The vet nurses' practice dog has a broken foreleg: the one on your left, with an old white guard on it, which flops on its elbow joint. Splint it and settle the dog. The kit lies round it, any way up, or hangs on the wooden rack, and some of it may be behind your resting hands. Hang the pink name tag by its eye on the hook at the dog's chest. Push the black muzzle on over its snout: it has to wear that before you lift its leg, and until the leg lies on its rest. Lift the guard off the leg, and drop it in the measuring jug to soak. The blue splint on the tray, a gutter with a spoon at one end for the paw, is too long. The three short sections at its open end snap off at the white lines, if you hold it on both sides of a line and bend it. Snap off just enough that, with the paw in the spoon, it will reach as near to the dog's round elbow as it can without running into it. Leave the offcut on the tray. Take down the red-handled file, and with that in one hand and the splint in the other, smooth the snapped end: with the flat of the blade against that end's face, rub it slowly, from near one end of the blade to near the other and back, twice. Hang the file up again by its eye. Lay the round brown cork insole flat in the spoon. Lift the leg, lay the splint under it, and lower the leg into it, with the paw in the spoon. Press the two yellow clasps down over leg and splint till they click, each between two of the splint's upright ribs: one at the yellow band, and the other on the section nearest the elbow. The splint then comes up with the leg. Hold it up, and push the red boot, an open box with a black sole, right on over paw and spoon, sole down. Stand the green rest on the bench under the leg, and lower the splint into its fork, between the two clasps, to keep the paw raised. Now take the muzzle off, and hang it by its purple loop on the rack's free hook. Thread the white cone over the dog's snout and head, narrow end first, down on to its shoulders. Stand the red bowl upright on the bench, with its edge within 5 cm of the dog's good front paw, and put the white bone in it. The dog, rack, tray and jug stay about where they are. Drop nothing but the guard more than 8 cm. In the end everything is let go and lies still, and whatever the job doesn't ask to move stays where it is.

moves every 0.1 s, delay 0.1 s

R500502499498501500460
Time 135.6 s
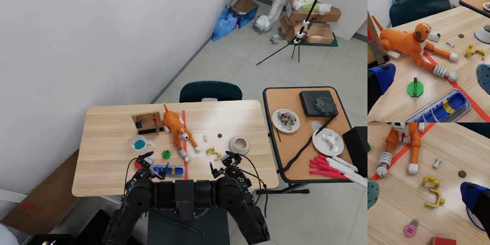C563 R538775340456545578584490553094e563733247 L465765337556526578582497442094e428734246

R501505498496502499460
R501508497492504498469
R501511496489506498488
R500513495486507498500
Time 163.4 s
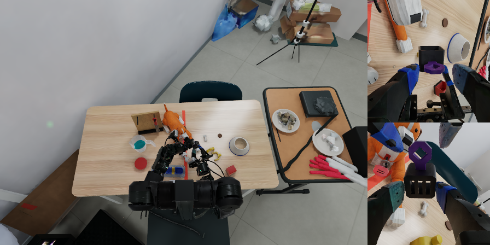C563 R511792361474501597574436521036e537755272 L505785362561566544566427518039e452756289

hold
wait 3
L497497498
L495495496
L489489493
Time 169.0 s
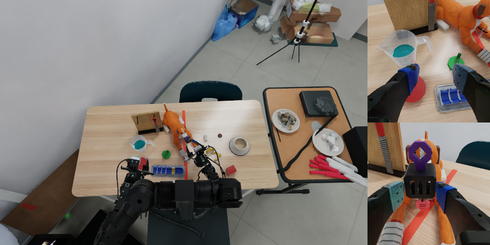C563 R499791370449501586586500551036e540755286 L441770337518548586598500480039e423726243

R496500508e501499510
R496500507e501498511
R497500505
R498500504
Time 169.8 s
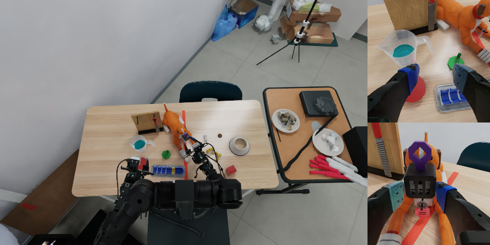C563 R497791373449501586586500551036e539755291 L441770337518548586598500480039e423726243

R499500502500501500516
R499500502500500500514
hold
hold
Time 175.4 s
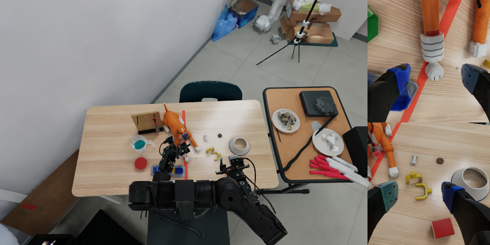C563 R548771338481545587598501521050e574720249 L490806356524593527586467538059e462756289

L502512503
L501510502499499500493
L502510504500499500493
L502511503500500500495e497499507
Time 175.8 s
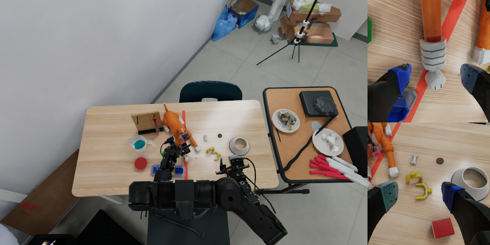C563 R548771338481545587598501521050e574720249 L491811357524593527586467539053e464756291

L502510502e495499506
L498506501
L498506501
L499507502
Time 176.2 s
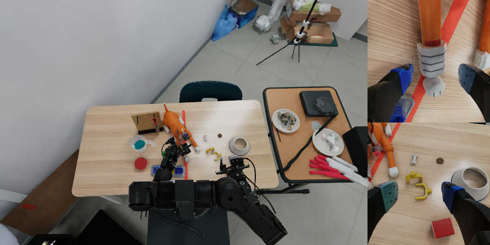C563 R548771338481545587598501521050e574720249 L492813358525593527585466540052e464755293

L500508502
L501505502
L501503502e495499505
L501502502e493500505
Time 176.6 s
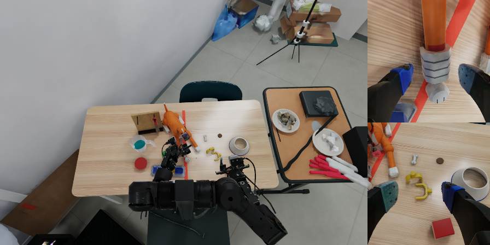C563 R548771338481545587598501521050e574720249 L493816358526593527585465540052e463755294

L497502501501501502460
L496502501500500502460
L497501501500500501461
L499500502501501501468
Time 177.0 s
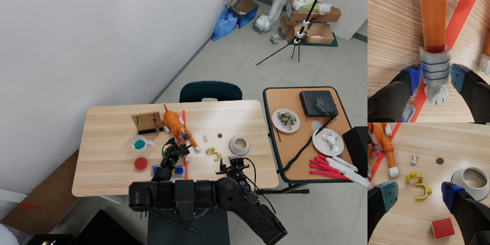C563 R548771338481545587598501521050e574720249 L492816358524593526585466540034e462755295

L500500501501501501468
L499500500501501501468
hold
hold
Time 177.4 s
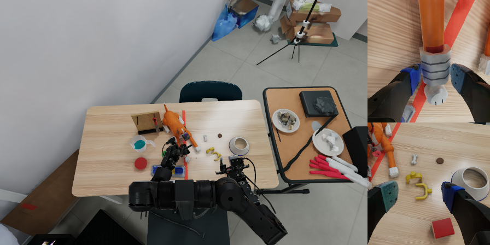C563 R548771338481545587598501521050e574720249 L492816358524593527586467539034e462755295

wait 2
R496502500499498500500 L499499500
R492504500499496499500 L499498500
R483508499498492498500 L499493500
R476512499498488498500 L499491499
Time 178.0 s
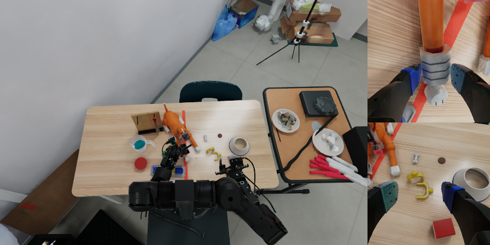C563 R546772338479546586597500524050e574720250 L492816359524593527586467539034e462755295

R470515499498485498500 L498486498
R468518499497484497500 L496483497
R477513499498489498500 L496486498
R477512499498489498500 L490484500501503500490
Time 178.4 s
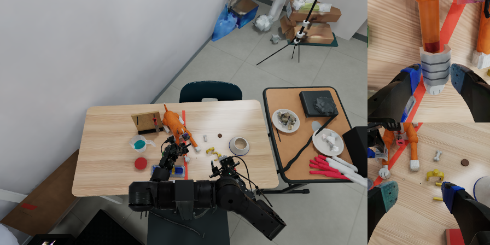C563 R534777338464549579590498543050e576724255 L491810358524593528586467539034e459755294

R471516498497486497500 L484480500502505501490
R475513499498489499500 L484483502503504502490
R478512500498490499500 L482484503503506502490
R476514499498488498500 L475484502503510502490
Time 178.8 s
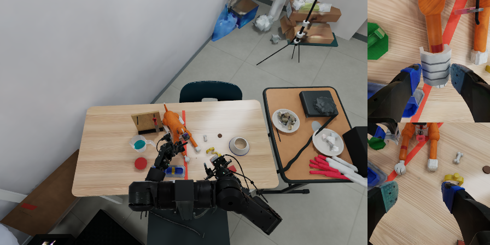C563 R524782337452553570581496558050e575730260 L485803359524593528589467531034e452755293

R475513500498488498500 L470483505504509503490
R476513499498489498500 L470484507505509503490e483497499
R475513500498488498500 L469484508505511503490e482496500
R474513499498488498500 L464486508505510503490
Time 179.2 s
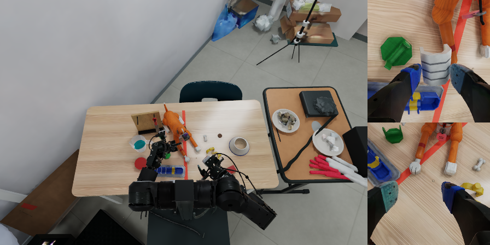C563 R513787336443557559570496572050e572736264 L473798360524592530594471515034e444754293

R474513500498488498500 L463488507505511503490
R473514499498487498500 L463487509506511503490
R474513500498488497500 L464488508505510504490
R474513499498488497500 L464489508505510504490
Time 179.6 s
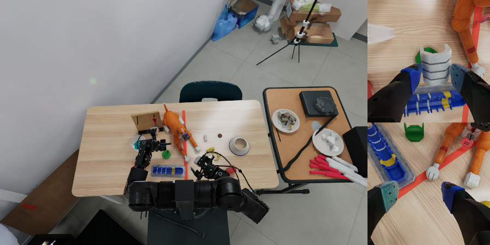C563 R504792335436560549558496581050e569741269 L460794362525591532597474499034e436751293

R473513499498487498500 L464491507505511503490
R475514499498487498500 L463493507505510503490e475485502
R475514500498488497500 L463494508505510504490e477484503
R473514499498487497500 L462495508505511505490
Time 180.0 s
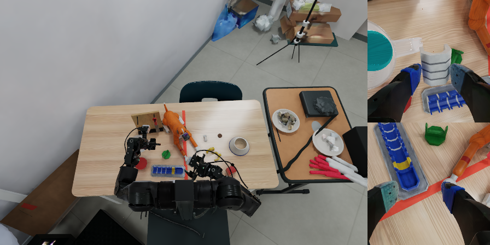C563 R493797334431564534541496591050e563747277 L445790365526590535596480479034e426746293

R474512500498487498500 L466496506504511503490
R474514500498487498500 L466500506504510503490
R475514500498488497500 L468502507504508503490
R476512499498489497500 L472503505503506503490
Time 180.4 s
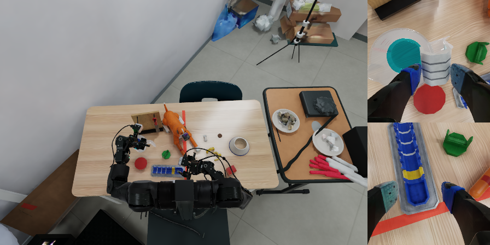C563 R482802333427566519524498597050e557750285 L432790367528589536592486463034e421742294

R486508500499493498500e494500521 L483502503502503502490
R489507500499494498500e497498521 L489504502501502501490
R491507501500494498500 L492505502501503501490
R490506502500495499500 L491505502e494493504
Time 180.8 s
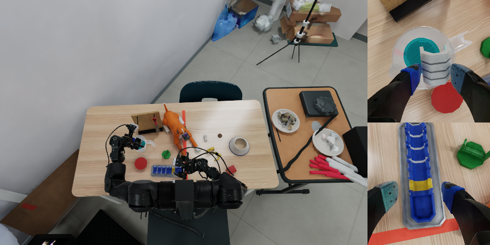C563 R478805332428568512515499599050e553751291 L428791368528589536590488458034e420740295

R489504501499495500500 L493504501500502500490e493492503
R491504500499496499500 L493503501
R494503501500497499500e499496515 L495502501501501501490
R494503500500497499500e500495516 L497503501
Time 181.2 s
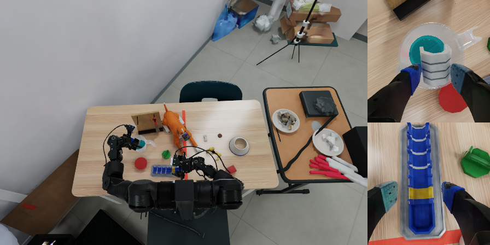C563 R473807331427568506509501600050e550751295 L425792369529589536589489456034e418738296

R495504502501496498500 L498505500
R495504503500497499500 L499506500
R495501502 L500504500e497495502
R498500501 L502502500e496495502
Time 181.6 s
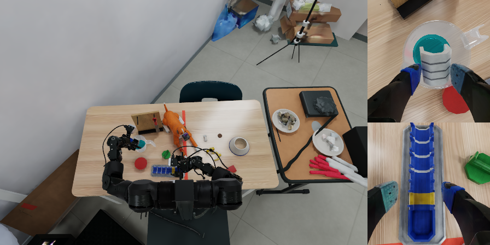C563 R472808332428569504506501600050e549750299 L425794368529589536589490455034e418737297

hold
L498498502
L500499502
L500499502
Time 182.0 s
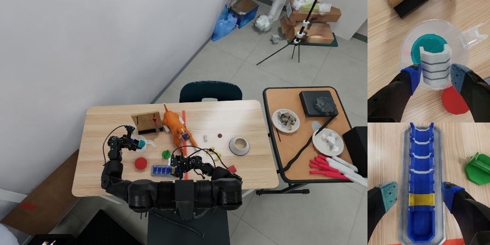C563 R472808332428569504506501600050e549750299 L424794368528589536589491455034e417736297

hold
hold
hold
hold
L501500500500500499530
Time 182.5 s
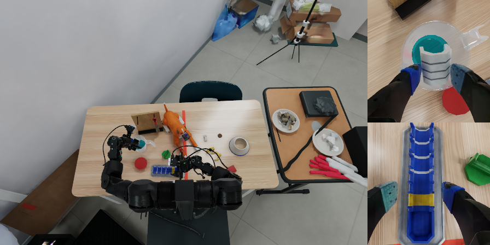C563 R471808332428569504506500600050e549750299 L424794368528589537589491455033e417736297

L500500500500500500530
L500500500500500500526
L500500499500500500508
hold
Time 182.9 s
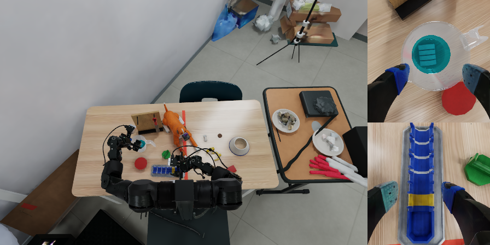C563 R471808332428569504506500600050e549750299 L424794369528589537589490455062e417736297

hold
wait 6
R498503500 L499496499
R496505501 L499491498
R491509501 L496480496
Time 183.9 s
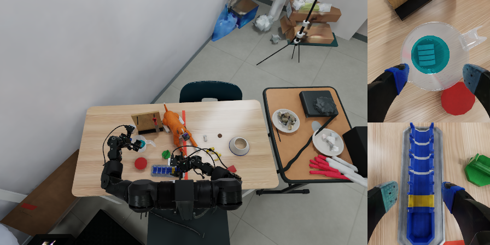C563 R471809332428569503505501600050e547751300 L424793368529588537589490456062e416736296

R489511501501499499500 L494475495
R492509500e491499508 L495480498
R494508502e493499507 L497485498
R495509502 L498487496e491488496
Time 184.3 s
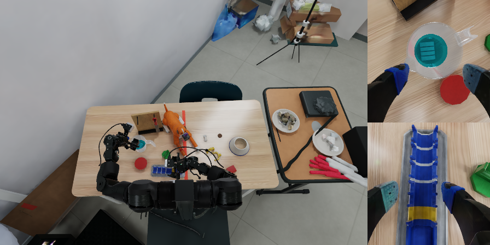C563 R467812332428570502504500600050e543751301 L423785367529588537589490456062e413733294

R493508501 L496485497e490487496
R495507501 L497489497
R496505502 L500490499
R499503502 L499494499
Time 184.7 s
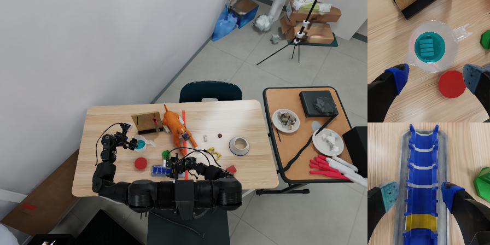C563 R465815332428570502504501600050e540751302 L422781366529588537589490456062e411730292

R498503502 L498494499
R496505502 L498493499
R494506502 L498491500
R497504502 L499494500
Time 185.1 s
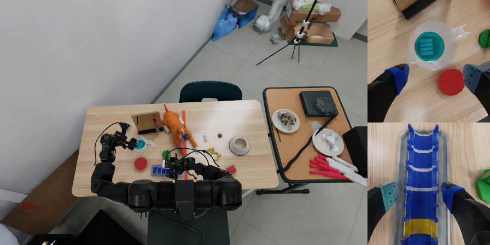C563 R463816332428569502504501600050e538751303 L422779365529588537589490456062e410729292

R499503502 L499496500
R499503502 L499498500e497494501
R499502501500501500460 L499498500e497494501
R500500502500501500460
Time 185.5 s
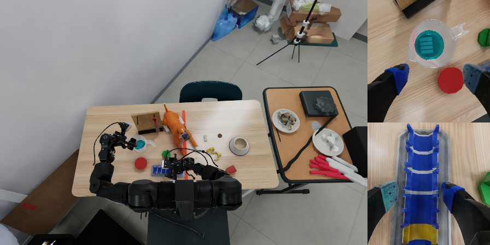C563 R462817332428570502504501600037e537751303 L421779364528589536589490456062e409728291

R501500502501501500463 L500498502
R501501501501500500463 L500499501
R500500501500501500463
hold
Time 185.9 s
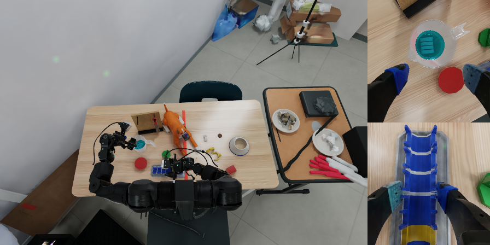C563 R462817332428569503504500600038e537751303 L421778365528589537589490456062e409727291

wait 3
R501498500 L504501497500502499500
R501495500 L507501495501504499500
R501489500 L514502489504508497500
R500483500500499500490 L520504483505511495500
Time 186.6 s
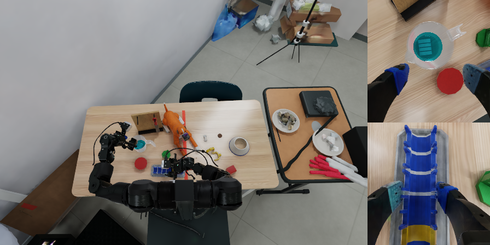C563 R463816332430571503504500600038e539751303 L424778364532587538586490451062e408726289

R504475498501498499490 L525504477506514494500
R508470496501497498490 L529503476507515494500
R505478496 L518503482504510497500
R510478495501496498490 L518503484504509496500
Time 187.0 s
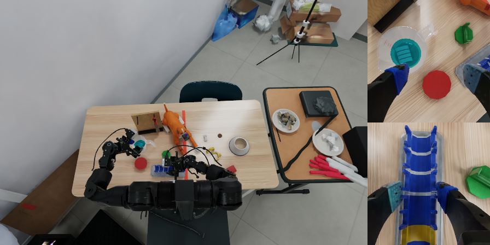C563 R467808333433574503503498600038e545750302 L434779355546581538576487436062e406724283

R519475493501495495490 L520501483507511495500
R518476496501495496490 L520503482505511496500e495489495
R517476497502495495490e521488509 L519503483504511496500e496489497
R521474496502494493490e523485511 L519503482505512496500
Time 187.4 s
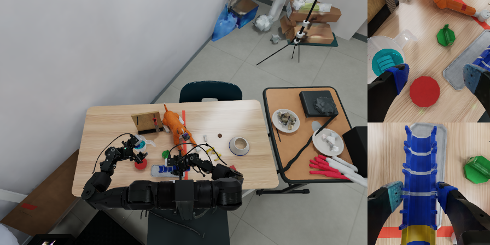C563 R474800330439579500497499600038e552747303 L441780350555574538565490425062e405721280

R523473498504494494490 L520502482504511495500
R522475497503494494490 L524505477504512495500
R521476496502493494490 L528504476507515494500
R512482499502495497490 L521503481504511495500
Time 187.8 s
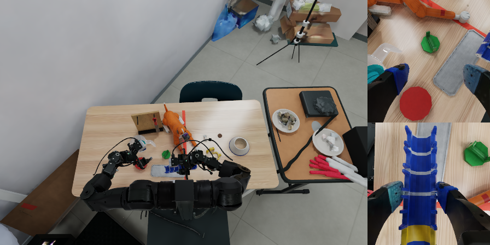C563 R484792328448586497490497599038e559743305 L450780343566567534550494413062e405720279

R507488500502497498490 L521503482504510495500e499498502
R507490499501497498490e507490506 L526504478506513494500e500499503
R504492500e507491507 L519503482504510496500
R502496501 L517501487504508496500
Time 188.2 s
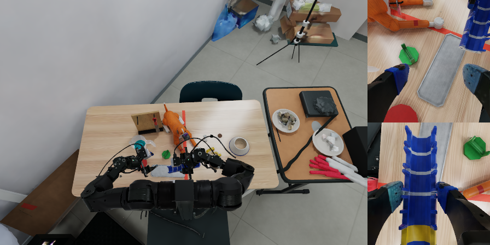C563 R487788329451587498487495599038e562740307 L457782336575561527538496407062e405720279

R499498498 L520501486505510495500
R498497499 L522502483505510494500
R499498500 L513503488502506497500e500500505
R499498500 L510502491501505498500e499498506
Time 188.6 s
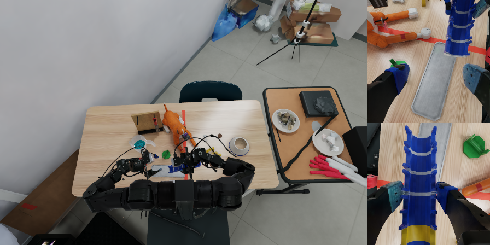C563 R487788329451587498486495599038e562739307 L464783331581554521525500403062e406722279

L509500493503505498500
L509500493503505497500
L509502492502504498500
L509502494501503498500
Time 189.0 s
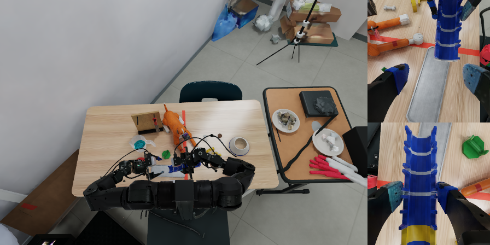C563 R487787329451587498486495599038e562739307 L467782329584551518519504402062e406722281

L506501495501503499500e500498506
L507501495501503498500e499498507
L505501495502503499500
L505501496502503499500
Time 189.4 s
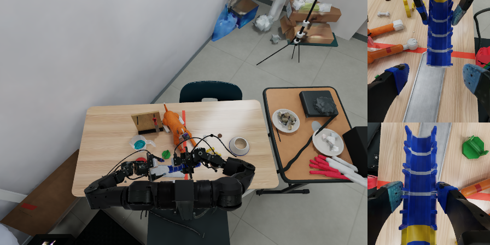C563 R487787329451587498486495599038e562739307 L470783327586549516516505401062e406722282

L504501497
L502500499
hold
hold
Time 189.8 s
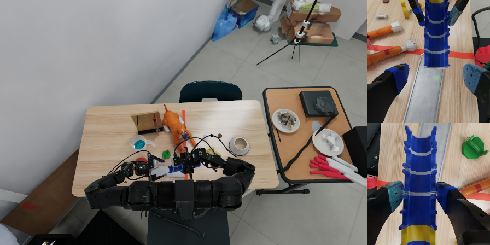C563 R487787329451587498486495599038e562739307 L470783326586549515514506401062e406723282

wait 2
L504502500
L507503500
L513506501
L516509501
L511506501
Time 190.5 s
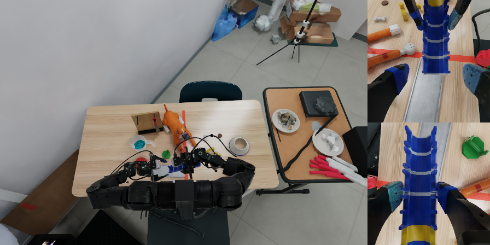C563 R487787329451587498486495599038e562739307 L475784326587548515513506401062e407725283

L509506501500500500488
L509507502501500501488e503504508
L511507501500500500492e503504509
L507506501
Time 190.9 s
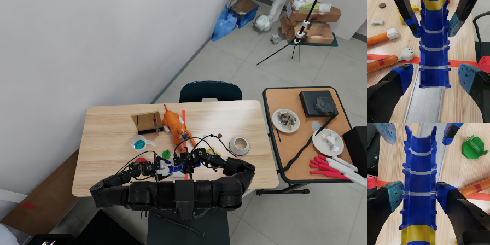C563 R487787329451587498486495599038e562739307 L479786326587547514513506401052e409728284

L504504502
L504504501
L505504502
L506504501
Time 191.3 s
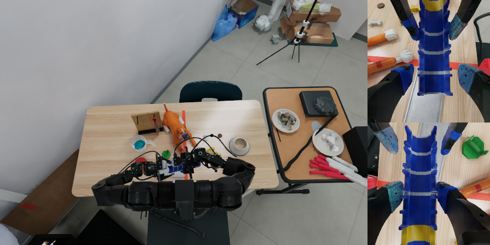C563 R487787329451587498486495599038e562739307 L481787327587547514513506401051e409729286

L504503501
L503503501
L502503501e500499506
L501503501500500501460e500498506
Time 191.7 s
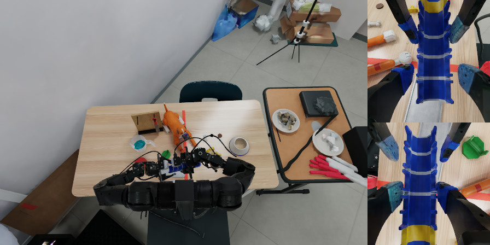C563 R487787329451587498486495599038e562739307 L483788327587547514513506401051e410731287

L499502500500500501460
L499501500500500500462
L499501500500500500464
L499502500499499501464
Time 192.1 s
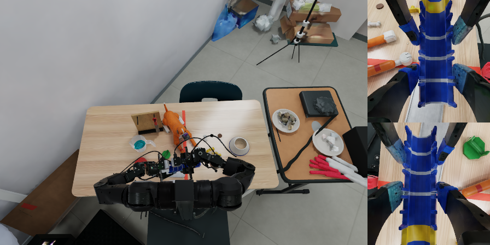C563 R487787328451587497486495599038e562739307 L483789327587547514513507401038e410730288

L499501500500499501464
hold
hold
hold
